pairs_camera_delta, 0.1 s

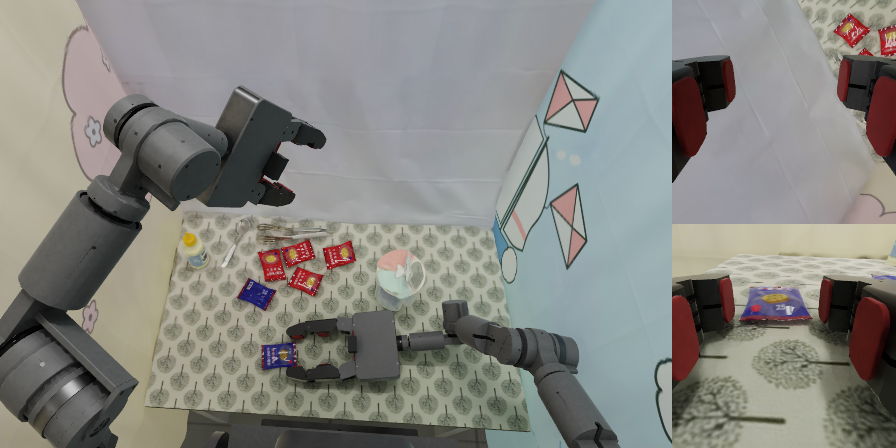R -118 353 1218, -99 11 13, -4 -87 48, 92. L -74 -117 898, 31 -2 95, -54 82 19, 106. Camera 1261, 0 -49 -87

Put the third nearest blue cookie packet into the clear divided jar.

R: position x=-1 y=+2 z=+0 rotation rx=-0.1 ry=+0.0 rz=+0.0 grip=-3 | L: position x=+4 y=+1 z=-2 rotation rx=+0.0 ry=+0.3 rz=+0.0
